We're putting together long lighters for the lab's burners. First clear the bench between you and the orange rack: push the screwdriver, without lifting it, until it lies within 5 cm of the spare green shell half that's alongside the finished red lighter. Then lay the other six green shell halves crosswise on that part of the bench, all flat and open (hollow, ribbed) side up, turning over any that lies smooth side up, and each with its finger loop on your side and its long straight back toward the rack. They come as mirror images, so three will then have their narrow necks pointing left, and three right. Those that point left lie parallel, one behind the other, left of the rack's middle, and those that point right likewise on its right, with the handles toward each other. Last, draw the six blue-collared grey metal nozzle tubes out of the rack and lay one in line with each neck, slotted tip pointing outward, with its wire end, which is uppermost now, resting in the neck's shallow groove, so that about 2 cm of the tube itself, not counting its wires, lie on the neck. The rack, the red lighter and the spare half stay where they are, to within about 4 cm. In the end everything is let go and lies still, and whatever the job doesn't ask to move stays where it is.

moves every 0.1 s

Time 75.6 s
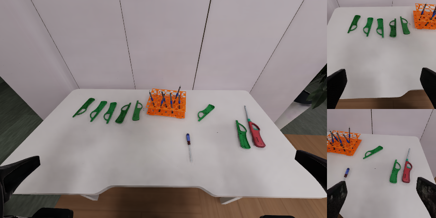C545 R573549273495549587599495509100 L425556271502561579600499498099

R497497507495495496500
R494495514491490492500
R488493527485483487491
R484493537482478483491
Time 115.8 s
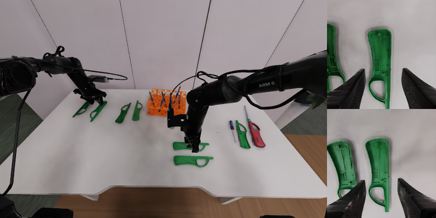C545 R524607312501600499503501600045 L409607368502599511599499483048

L498501503
L499500503
L499500503
L499501502
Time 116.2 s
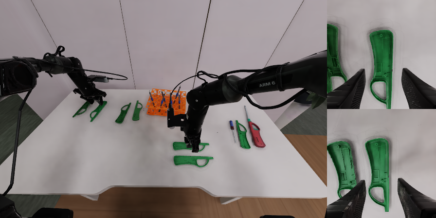C545 R524607312501600499503501600045 L409607369502599512599500483048

hold
hold
hold
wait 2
L501509500
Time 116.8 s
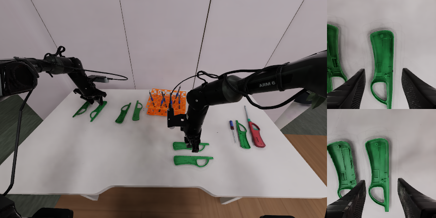C545 R524607312500600499503501600045 L409608369501599511599501483048

L500519500
L500523500
L500524499
L500519499
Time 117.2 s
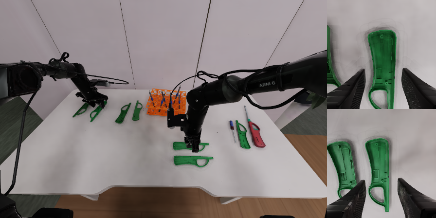C545 R524607312500600499503501600045 L409614369501599511599501483048

L500513500
L500508500
L500505500
L500503500
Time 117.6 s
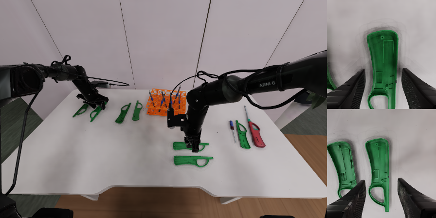C545 R524607312500600499503501600045 L409616369501599511599501483048

L501503499
L501503499
L500503500
L500502500
hold
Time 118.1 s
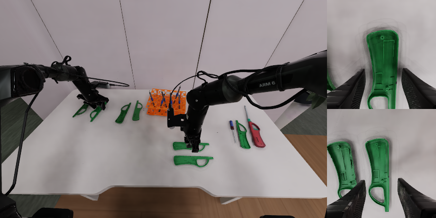C545 R524607312500600499503501600045 L409616369501599511599501483048

L500501499501500500474
L500500499501500500474
L500498500501500500486
L501499500500500499492
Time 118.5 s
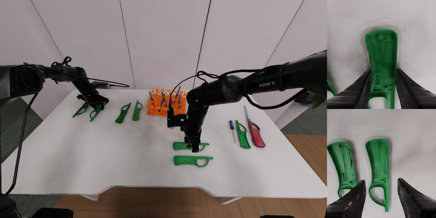C545 R524607312500600499503501600045 L409617369501599512599501483031

L501499500500500499492
L500499500500500500492
L500490500
L500480500
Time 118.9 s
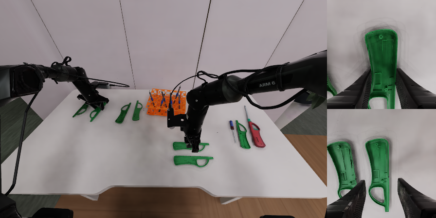C545 R524607312500600499503501600045 L409616369501599512599501483031

L500472500
L499466501
L499474502
L499484502
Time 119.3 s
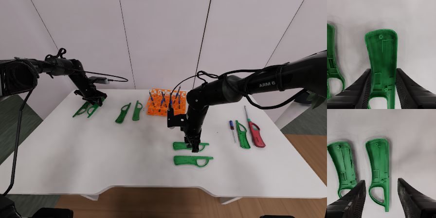C545 R524607312500600499503501600045 L409609368502599512598500482031

L498492502
L498495502
L498495502
L499495502
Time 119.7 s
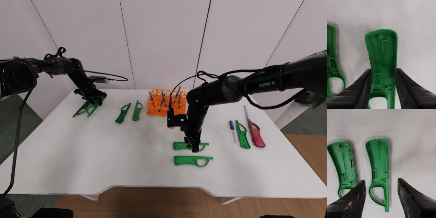C545 R524607312500600499503501600045 L409608368502599512598500482031

L499496501
L499497501
L499498501
hold
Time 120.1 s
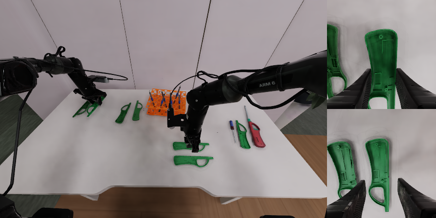C545 R524607312500600499503501600045 L409607369501599512599501483031

hold
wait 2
L513499494499493499490
L527499488497487498490
L545499476496477498490
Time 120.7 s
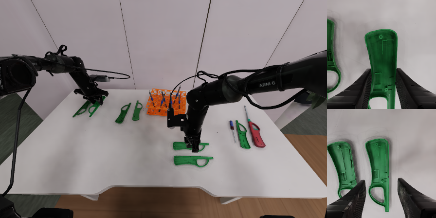C545 R524607312500600499503501600045 L413606366501599510600500493031

L558500468495471498490
L562501462496467499490
L561501460497466499490
L558503460498466500490
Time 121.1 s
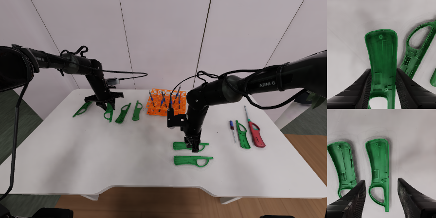C545 R524607312500600499503501600045 L434605353498600505596500528031

L557504461498467501490
L558505462499468501490
L559506462500469502490
L558507461502469502490
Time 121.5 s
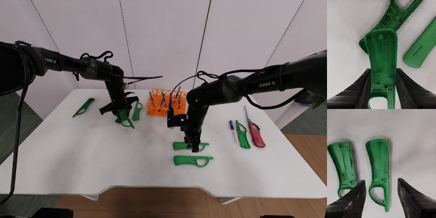C545 R524607312500600499503501600045 L454605340494600503580503560031

L557507460502470502490
L552509459503471502490
L548510459504472502490
L532519469503480502490
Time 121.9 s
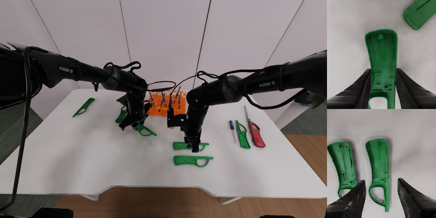C545 R524607312500600499503501600045 L473606327490599505557502582031

L518528480502487501490
L506531490501495501490
L498531495
L497522496
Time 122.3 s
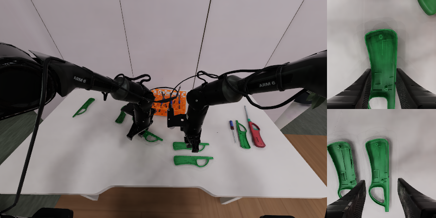C545 R524607312500600499503501600045 L476613325490599507550499586031

L497514496
L498510496
L497509496
L497508495
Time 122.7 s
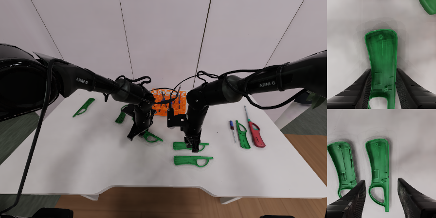C545 R524607312500600499503501600045 L476614325490599507550499586031

L497508495
L498507496
L499505498
L500502499499500500514
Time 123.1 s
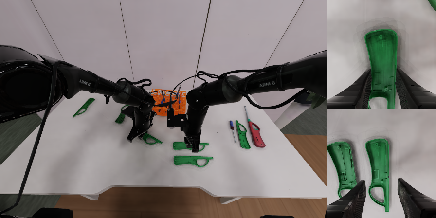C545 R524607312500600499503501600045 L475616324488599506551501586033

L500500499500500500514
L500500500500500500510
hold
hold
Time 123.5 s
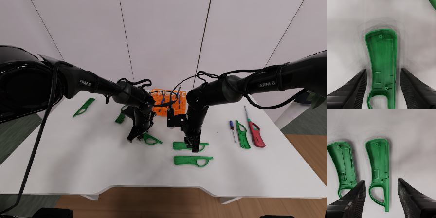C545 R524607312500600499503501600045 L475616324488599506551501586044

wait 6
L500487500
L500474500
L487465500500509500500
L474461500500518500500
R486500504500504501500 L457467500499529500500
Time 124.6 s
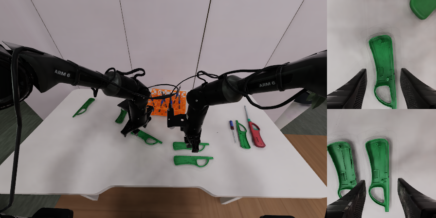C545 R523607312500600499503501600045 L471606324490599508561500579044

R472499508501508502500 L443475499498535501500
R449500513501515504500 L438481499499540501500
R435502515500520505500 L440483500500542500500
R427503516499523506500 L441486501501542499500
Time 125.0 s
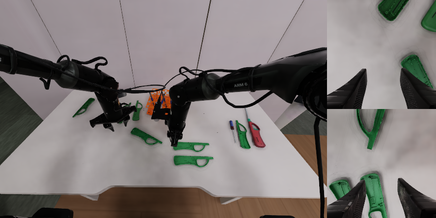C545 R509606317495600502515498599045 L452600324492599509586503551044

R425503516499525506500 L442488501501542499500
R430504515499524505500 L442492501501543499500
R435504514499522504500 L442494500501543500500
R452505511499517503500 L443497500501542500500
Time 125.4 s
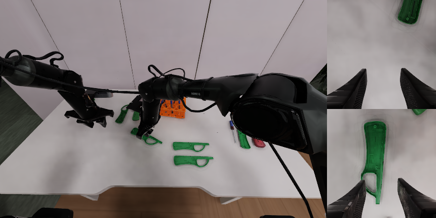C545 R481605324488599506543500590045 L429598324498600510600502500044

R466505508499513502500 L445498500501541499500
R484506504499508500500 L457498501501533499500
R495506502499504499500 L467498501501526499500
R501506500 L483499501501515499500
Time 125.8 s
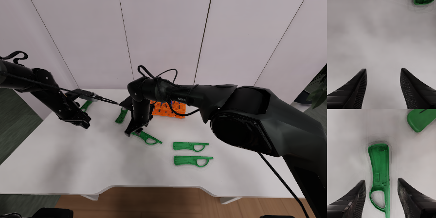C545 R475606325487599506550501587045 L414597324503599511594501465044

R502505500 L493499501500507499500
R502505500
R502505500
R502505500
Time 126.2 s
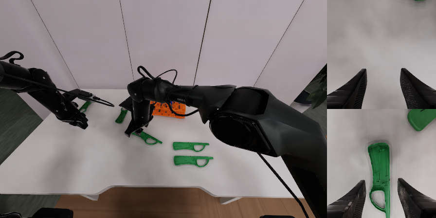C545 R475606325487599506550502586045 L413597324503599511592501461044

R501503501
hold
hold
hold
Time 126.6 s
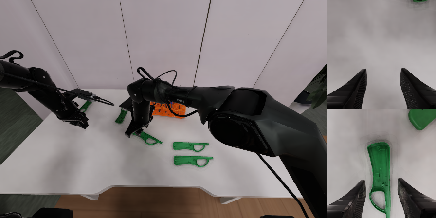C545 R475607325488599505551502586045 L414597325504599510592500461044

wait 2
R500511500
R499522500
R499526500
R500526500
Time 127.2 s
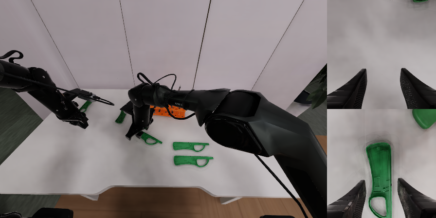C545 R475612325488599505551502586045 L414597325504599510592500461044

R500519500
R499513501
R499507501
R500504501
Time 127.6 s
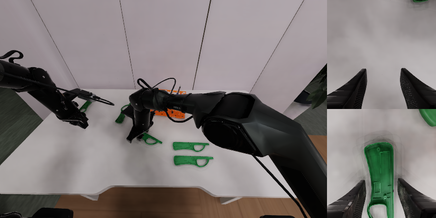C545 R474616325488599505551502586045 L414597325504599510592500461044

R501503501
R501503501
R501503501
R501503501
R500502501
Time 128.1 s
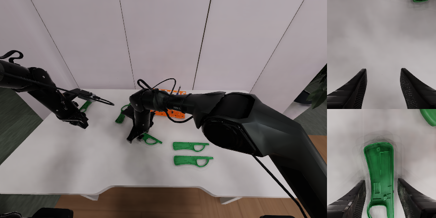C545 R474616325488599505551502586045 L414597325504599510592500461044

hold
R500501500500500500478
R500500500500500500478
R500500500500500500489
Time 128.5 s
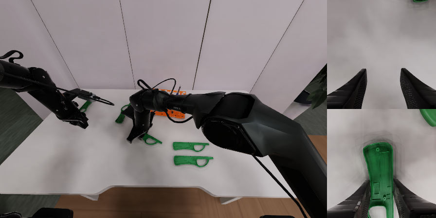C545 R474617325488599505551501586031 L414597325504599510592500461044

R501500500500500500492
R501500500500500500493
R500500500500500500493
R500491500
R500481500
R501473500
R499464501
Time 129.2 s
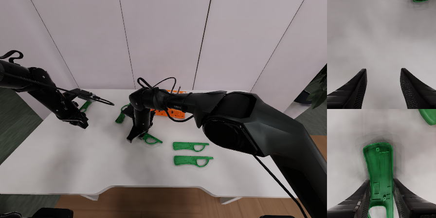C545 R475614325489599505551502586031 L414597325504599510592500461044

R498470502
R498479502
R498487500
R499491500
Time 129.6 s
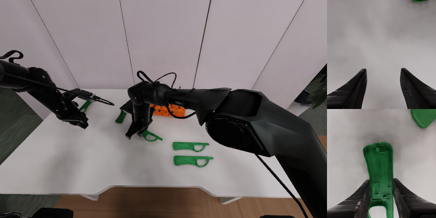C545 R475610325489599505551502586031 L414597325504599510592500461044

R498491500
R498491501
R498493501
R499496500
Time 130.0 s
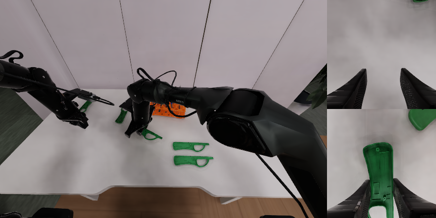C545 R475608325488599505551501586031 L414597325504599510592500461044

hold
hold
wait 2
R512501499499496499490
R524501500500493499490
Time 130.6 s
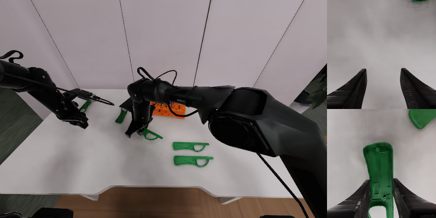C545 R476607324489599505549501587031 L414597325504599510592500461044

R543502502500487500490
R558503506500484501490
R567503508500481501490
R569503508501480501490
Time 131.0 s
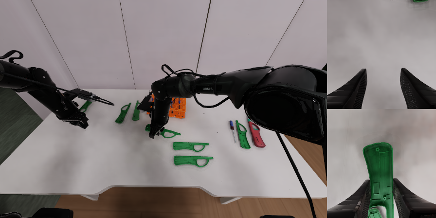C545 R496607325489599502532501595031 L414597325504599510592500461044

R567502506501479502490
R566503505501479502490
R558506504500481502490
R550510504500484501490
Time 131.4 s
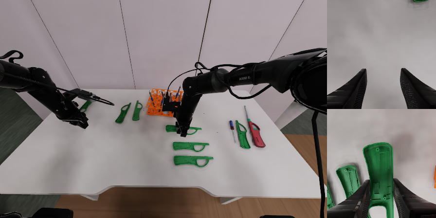C545 R518607326488599499509502600031 L414597325504599510592500461044

R531519502500490501490
R515526501500495501490
R504526499
R501526498
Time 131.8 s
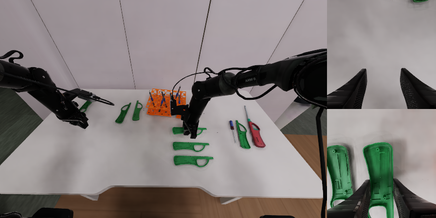C545 R523612327488599500502500600031 L414597325504599510592500461044

R501520497
R501514497
R501509497
R501508497
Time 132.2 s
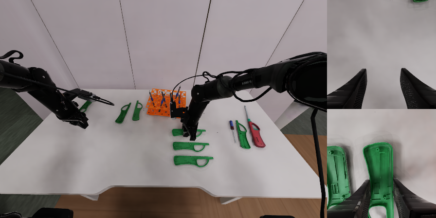C545 R523615327487599500502500600031 L414597325504599510592500461044

R501507497
R501505499
R501502500
hold
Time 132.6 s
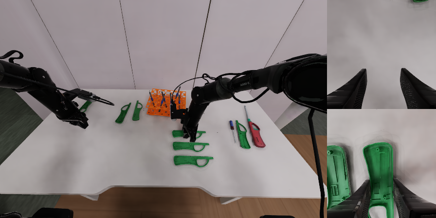C545 R524617326487599499503502600031 L414597325504599510592500461044

R500500500500500500515
R500500500500500500515
R500500500500500500509
hold
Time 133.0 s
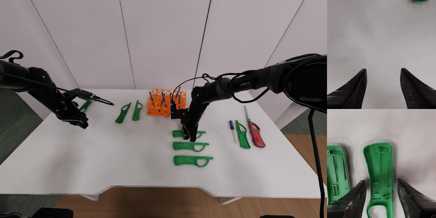C545 R524617326487599499503502600044 L414597325504599510592500461044

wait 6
R500490500 L494502511501499500500
R500480500 L488503523502497500500
R500471500 L478506541504495499500
R499464502 L472508554504493499500
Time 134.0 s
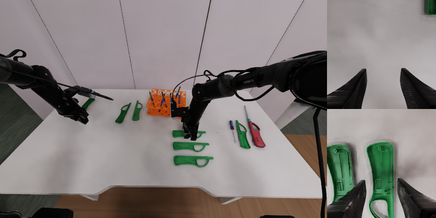C545 R524612326487599498502503600044 L409599334504599513594501465044

R499472503 L468509561505493499500
R500483502 L467509563505492498500
R500491501 L467509563505492498500
R500493502 L467509563505492498500
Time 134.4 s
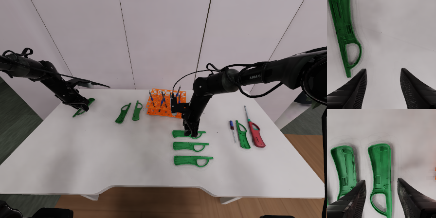C545 R523608326486599498503502600044 L397603357504598519596502473044

R500493502 L470508558504492498500
R500493502 L472507553503492498500
R500494502 L479505540502493498500
R500496502 L485503528502495499500
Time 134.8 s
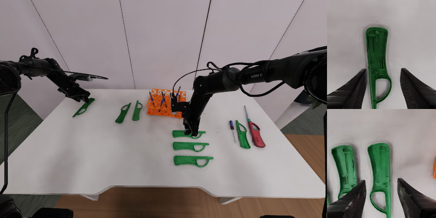C545 R523607327487599498503502600044 L389607374504597523598501480044

R500498501 L493501514501497499500
L497499506
L500498502
L500497501
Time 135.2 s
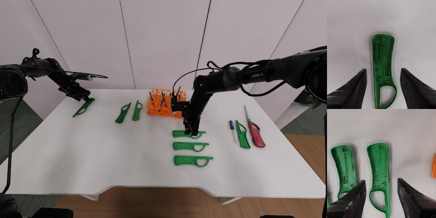C545 R524607327487599499503502600044 L387608376504597523598500482044

L500497501
L500498500
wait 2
L499509500
L497519499
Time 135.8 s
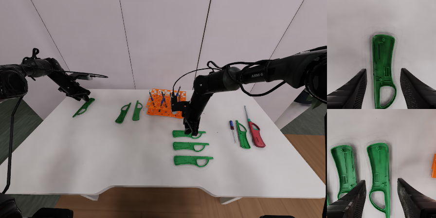C545 R524607327487599499503502600044 L387608376504597524598500483044

L497524499
L498526499
L500521499
L500515500
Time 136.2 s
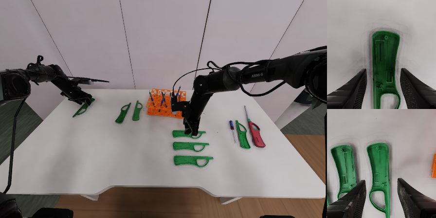C545 R524607327487599499503502600044 L387614376504597523599500484044

L500509500
L500506500
L500505500
L500505500
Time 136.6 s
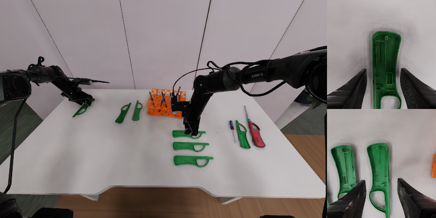C545 R524607327487599499503502600044 L387615376504597524599500484044

L500505499
L500504499
L501502499
L500501500
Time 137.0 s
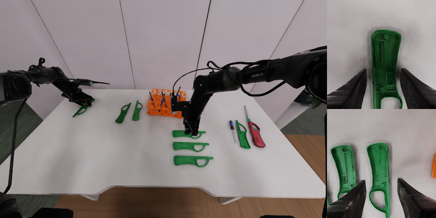C545 R524607327487599499503502600044 L387616375504597524599500483044

L500500500500500501478
L500500500500500501478
L501500500500500500489
L500500500500500500492
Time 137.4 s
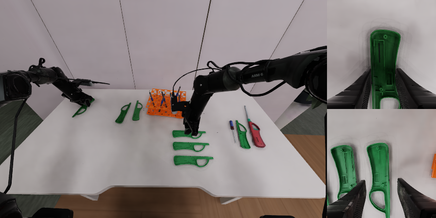C545 R524607327487599499503502600044 L387616376504597524599500483031

L500500500500500501491
L500500500500500501491
L500490500
L499481500
L499473499
L500466500
L499472502
